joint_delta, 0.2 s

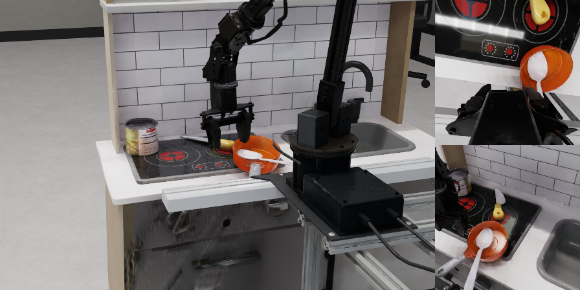R joints 30 -9 52 -3 47 21, 168 92 75, 0 -5 -100, 18 -98 4, 44. Camera -727 374 414, 90 -26 -35, -28 -96 0

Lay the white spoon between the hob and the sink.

R397431562519537309495
